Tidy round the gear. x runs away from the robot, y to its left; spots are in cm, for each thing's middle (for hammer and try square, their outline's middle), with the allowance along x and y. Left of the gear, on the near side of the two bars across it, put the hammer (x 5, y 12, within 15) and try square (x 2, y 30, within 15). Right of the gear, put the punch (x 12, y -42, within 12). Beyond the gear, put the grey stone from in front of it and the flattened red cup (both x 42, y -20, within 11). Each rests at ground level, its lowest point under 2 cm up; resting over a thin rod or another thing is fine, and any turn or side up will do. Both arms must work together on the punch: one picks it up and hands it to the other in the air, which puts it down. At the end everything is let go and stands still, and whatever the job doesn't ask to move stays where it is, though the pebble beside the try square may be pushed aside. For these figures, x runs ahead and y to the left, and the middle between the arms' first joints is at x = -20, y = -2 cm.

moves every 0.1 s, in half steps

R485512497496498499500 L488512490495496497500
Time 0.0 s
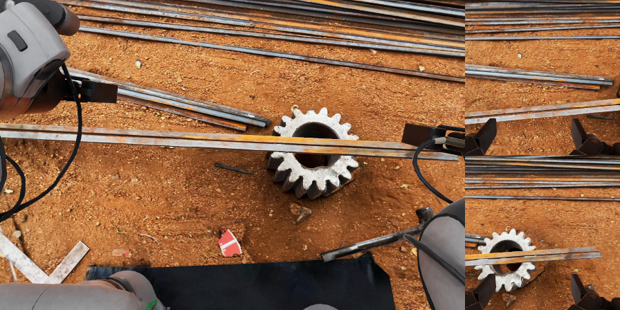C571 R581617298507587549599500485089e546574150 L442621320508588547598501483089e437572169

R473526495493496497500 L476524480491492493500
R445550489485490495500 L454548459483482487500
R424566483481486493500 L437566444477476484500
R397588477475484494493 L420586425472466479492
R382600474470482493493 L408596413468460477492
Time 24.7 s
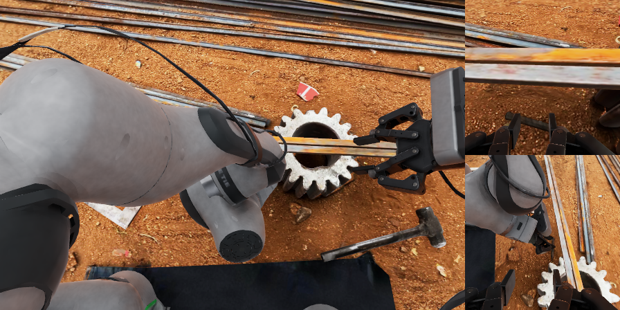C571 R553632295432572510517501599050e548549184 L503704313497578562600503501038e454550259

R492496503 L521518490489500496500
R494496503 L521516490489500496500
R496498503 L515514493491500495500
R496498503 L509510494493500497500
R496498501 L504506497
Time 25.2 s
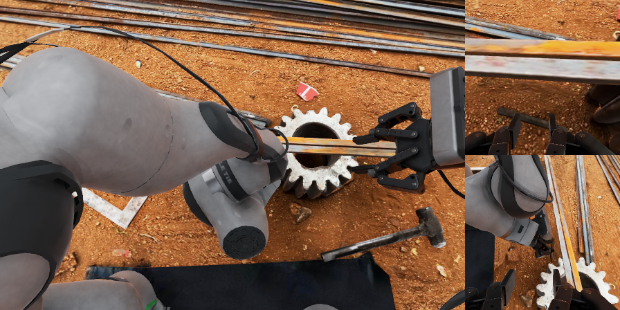C571 R553632295432572511516501599050e548549184 L506706312498580560600501502038e453551262

R496496501
R496496501
R496496501
R496496501
R496496501
R496498501
R496498501
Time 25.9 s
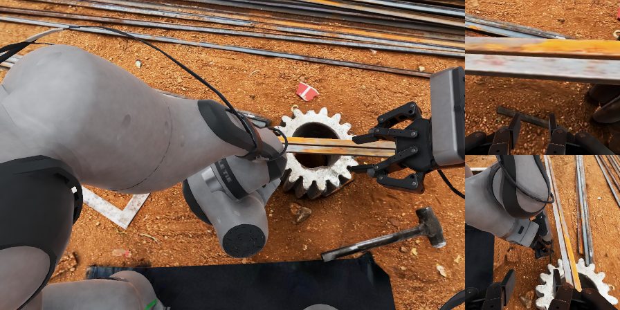C571 R553631295431572511516500599050e548549184 L506707312498581559600501502038e453552263

hold
hold
hold
hold
hold
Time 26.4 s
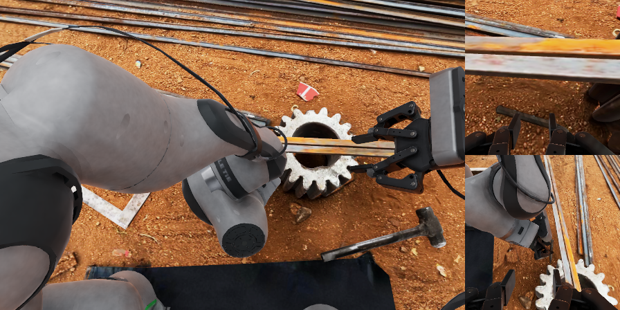C571 R553631295431572511516500599050e548549184 L506707312499581558600501502038e453552263

hold
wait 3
L498504511
L496510523
L492520538
L492532546
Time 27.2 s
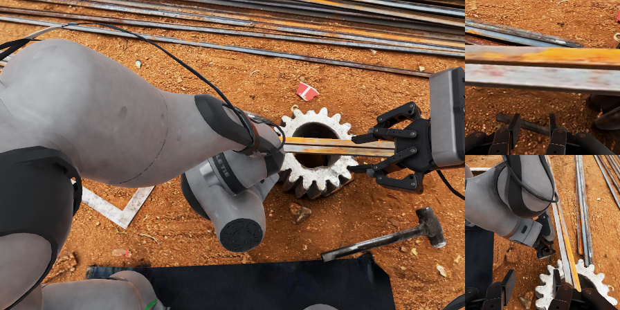C571 R553631295431572512516500599050e548550184 L505707316499581559600501501038e452552265

L493542544
L496548537
L501546526
L505540519
L507528503496498503500
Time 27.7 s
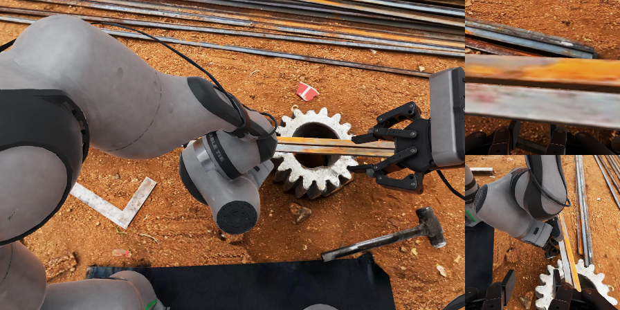C571 R553631295431572512516500599050e548550184 L504713321499582558600500501038e450557274

L507518491494498501500
L504510477490498502500e490508512
L500506465486498502500e490500502
L500504455482498501500
L499504447480498501500
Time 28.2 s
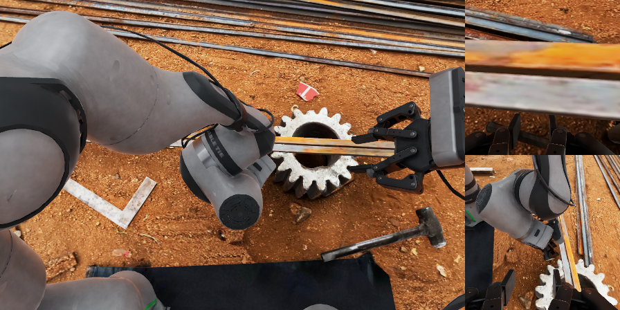C571 R553631295431572512516500599050e548550184 L505715318499586552600500501038e448558276

L496504442480498501500
L495502436480498501500
L493500434480498503500
L489498435480498503500
L487494437480498503500
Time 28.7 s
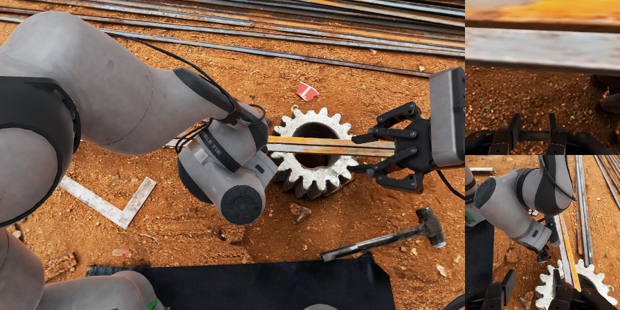C571 R553631295431572512516500599050e548550184 L507716309500592539600499501038e447558276

L485494440482498503500
L484492444485498505500
L484492446485498505500
L485494452487498504500
L485494458490498504500
